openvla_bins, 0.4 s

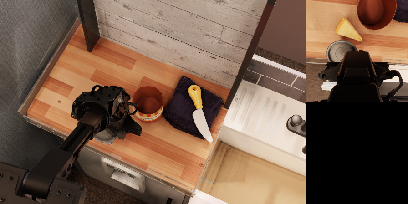R -68 57 851, 2 39 92, 94 30 -15, 7. Camera 866, 0 -38 -93

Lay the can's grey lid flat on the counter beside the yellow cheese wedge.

128 137 151 129 128 128 0
